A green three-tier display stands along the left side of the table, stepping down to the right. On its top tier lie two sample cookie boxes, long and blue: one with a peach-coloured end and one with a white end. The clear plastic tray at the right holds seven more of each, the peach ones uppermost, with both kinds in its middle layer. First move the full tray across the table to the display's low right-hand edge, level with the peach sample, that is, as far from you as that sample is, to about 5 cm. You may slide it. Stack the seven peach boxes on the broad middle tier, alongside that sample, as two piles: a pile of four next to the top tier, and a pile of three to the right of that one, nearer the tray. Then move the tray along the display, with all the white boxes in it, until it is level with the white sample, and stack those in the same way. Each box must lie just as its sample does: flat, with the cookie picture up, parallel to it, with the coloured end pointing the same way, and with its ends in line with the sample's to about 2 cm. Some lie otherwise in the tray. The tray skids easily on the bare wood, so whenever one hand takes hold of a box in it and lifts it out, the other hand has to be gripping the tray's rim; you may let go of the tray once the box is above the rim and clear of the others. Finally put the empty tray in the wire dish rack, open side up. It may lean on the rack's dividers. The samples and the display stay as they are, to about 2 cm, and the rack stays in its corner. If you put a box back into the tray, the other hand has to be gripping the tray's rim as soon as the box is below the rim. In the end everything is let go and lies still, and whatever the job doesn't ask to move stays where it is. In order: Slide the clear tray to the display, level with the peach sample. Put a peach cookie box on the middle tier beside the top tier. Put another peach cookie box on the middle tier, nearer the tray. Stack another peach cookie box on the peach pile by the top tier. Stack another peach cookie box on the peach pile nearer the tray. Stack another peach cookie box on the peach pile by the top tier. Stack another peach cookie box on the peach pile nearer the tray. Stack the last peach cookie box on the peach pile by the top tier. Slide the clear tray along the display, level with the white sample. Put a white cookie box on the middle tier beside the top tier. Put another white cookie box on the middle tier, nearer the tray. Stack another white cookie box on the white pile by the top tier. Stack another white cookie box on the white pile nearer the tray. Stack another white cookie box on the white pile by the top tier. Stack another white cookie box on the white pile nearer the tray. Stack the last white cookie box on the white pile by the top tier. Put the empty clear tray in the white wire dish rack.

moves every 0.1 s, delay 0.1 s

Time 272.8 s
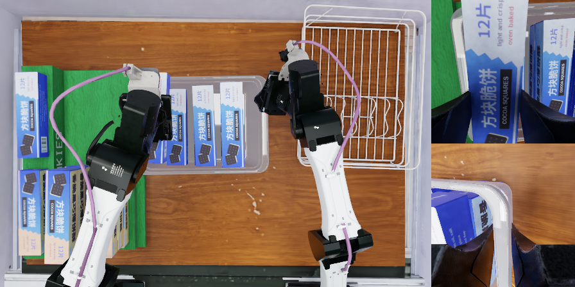C591 R531718277464582545592539502017 L462697266503585552600499496051

R501503502 L460484502501504495490
R501503502 L462484502503504495490
R501503502 L463483504504504495490
R501503502 L464487504505505498490
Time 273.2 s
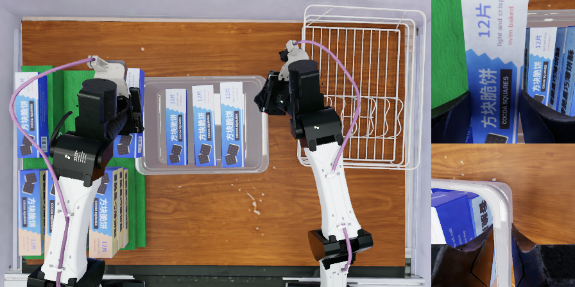C591 R531718277464582545592539502017 L447701268505587548600496497051

R501503502 L464487507506505499490
R501503502 L466494505506506504490
R501504502 L467496504507506506490
R501503502 L468501499507506508490
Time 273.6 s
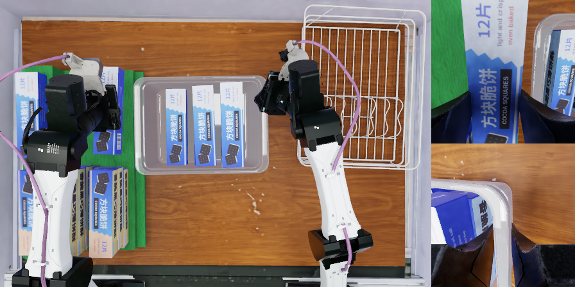C591 R531718277464582545592539502017 L434706270503588547600498496051

R501503502 L469500497507504509490
R501503502 L465495498507501507490
R501503502 L464489501507498504490
R501503502 L471484504508497502490
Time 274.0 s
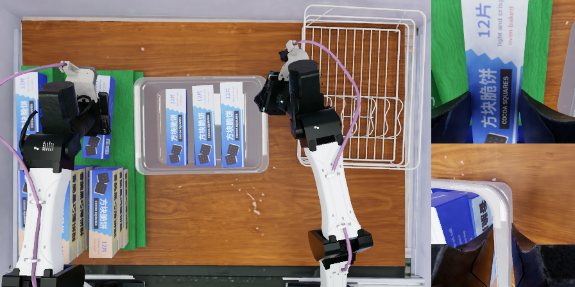C591 R531718277464582545592539502017 L425715267500589545600503495051

R501503502 L474485505506496500490
R501504502 L481485505505497499490
R501503502 L483484506504497498490
R501503502 L487486507504498498490
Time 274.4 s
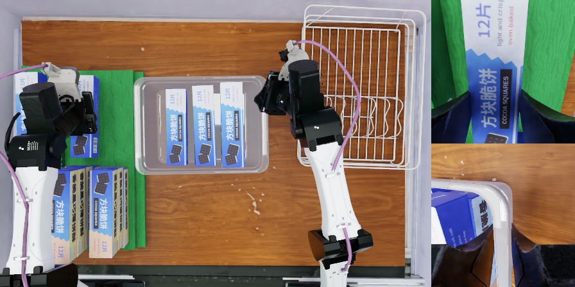C591 R531718277464582545592539502017 L417716267496589545600504500051

R501503502 L491487507503499498490
R501503502 L497492506503500498490
R501503502 L502497504502501498490
R501503502 L505502503501502498490
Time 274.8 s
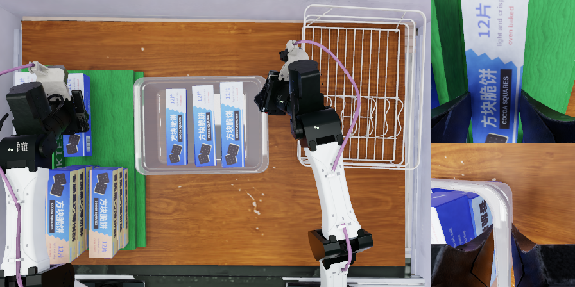C591 R531718277464582545592539502017 L413715268495588547600504503051

R501503502 L505505502
R501503502 L505507500
R501503502 L504506500
R501503502 L504501502
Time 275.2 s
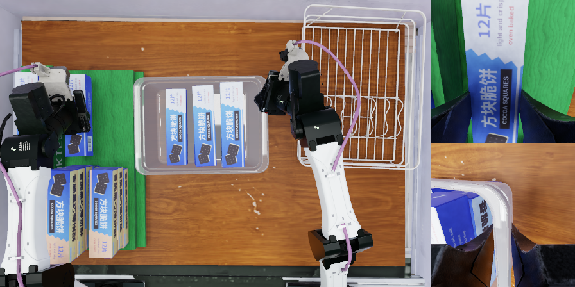C591 R531718277464582545592539502017 L413718267496589546600503503052

R501504502 L504496503502501498490
R501503502 L504494504503501498490
R501503502 L504495503502501498490
R501503502 L504495502
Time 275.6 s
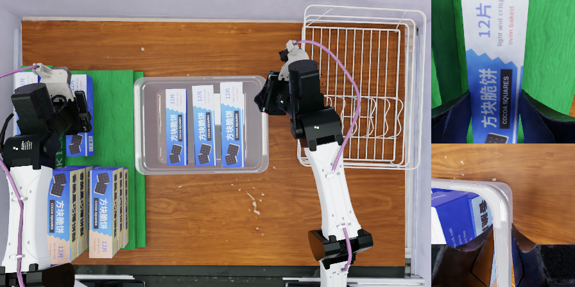C591 R531718277464582545592539502017 L413719268496588547600503503052

R501503502 L503494501
R501503502 L503494501
R501503502 L502494501
R501503502 L501494501
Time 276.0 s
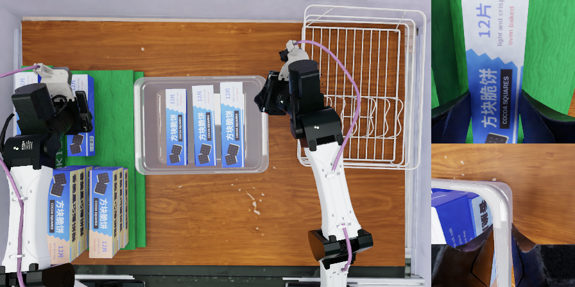C591 R531718277464582545592539502017 L414719268498588547600502502052

R501504502 L501495501
R501503502 L500495501
R501503502 L500495501
R501503502 L500495501
R501503502 L499495501
R501504502 L499495501
R501503502 L500495501
R501503502 L500495501
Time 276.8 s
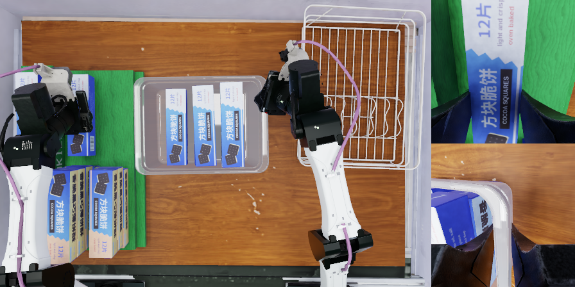C591 R531718277464582545592539502017 L414718268498588547600501502052

R501503502 L500497500
R501503502 L500498499
R501503502
R501504502
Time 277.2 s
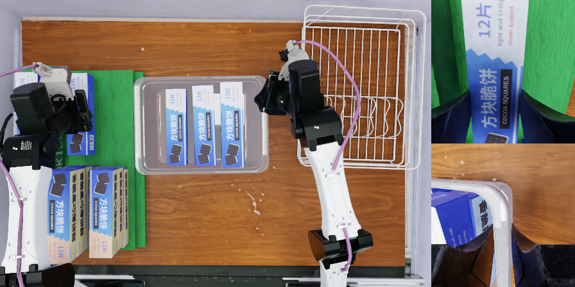C591 R531718277464582545592539502017 L414718268498588548600501502052

R501503502
R501503502
R501503502
R501503502
R501504502 L500505501
R501503502 L500510502
R501503502 L500515501
R501503502 L500521501
R501503502 L500522499
R501503502 L500519500
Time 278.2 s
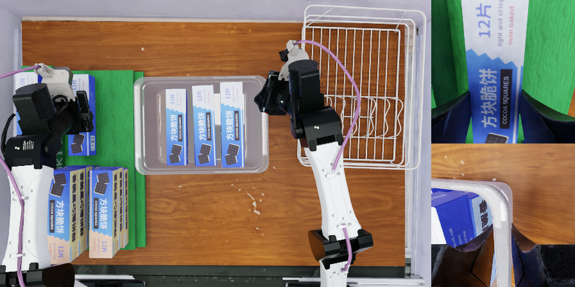C591 R531718277464582545592539502017 L414721268498589547600501502052

R501503502 L500512502502500501517
R501503502 L499507503502500501517
R501503502 L499505503502500501516
R501503502 L499504502
